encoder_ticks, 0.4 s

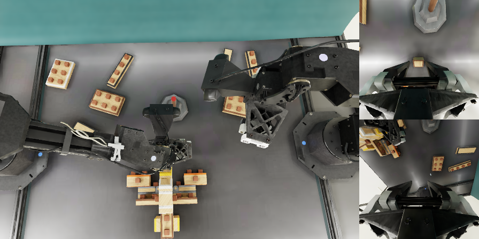R joints -6 -12 15 1 87 13, 28 -174 224, -1 -1 -100, 95 -32 -1, 50. L joints -7 27 5 17 62 -106, 1 27 23, 27 2 -96, 0 -100 -2, 50. Camera -120 -7 704, 29 -2 -96, -3 -100 1
1979,1911,2223,2057,3041,2194,50,1968,2356,2107,2245,2748,846,50

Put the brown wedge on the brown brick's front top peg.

1979,1911,2223,2057,3041,2194,50,1968,2357,2112,2246,2742,850,8
